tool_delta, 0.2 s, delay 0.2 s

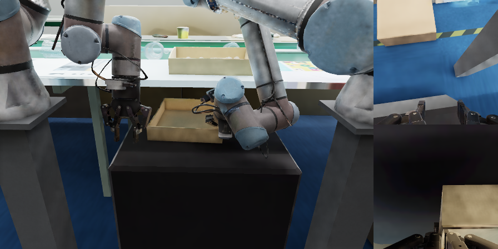R 136 413 898, 7 68 73, -99 0 10, 6. L -169 346 668, -4 97 -24, -99 0 17, 50. Camera 217, 0 41 91, 100 -1 0

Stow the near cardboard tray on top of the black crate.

R500500502500500499530 L500500500500500500501
